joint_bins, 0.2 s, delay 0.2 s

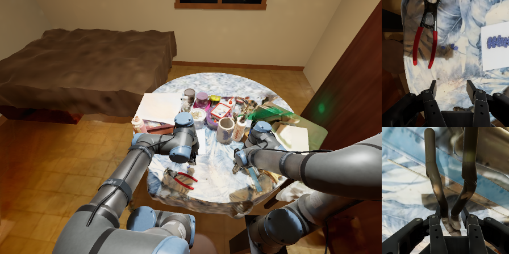R joints -68 -94 -138 -44 105 69, 344 -199 16, -18 21 -96, -75 -66 0, 38. L joints -96 -73 -131 -66 82 -86, 314 63 146, -1 -15 -99, 98 -18 1, 55. Camera -125 64 937, 64 3 -77, 3 -100 -2

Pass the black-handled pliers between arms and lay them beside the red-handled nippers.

130 134 130 121 128 130 1 131 127 127 130 124 126 160
